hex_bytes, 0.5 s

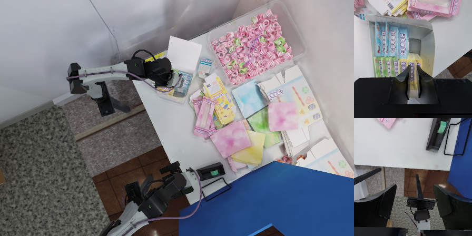R -4 1012 -196, 44 87 24, 49 0 -87, 86. L -37 1078 235, 63 76 -18, -25 -3 -97, 13. Camera 1284, 0 100 7, 100 0 0

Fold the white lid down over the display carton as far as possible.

80080080080080080000376658462B94BAEA78ED88
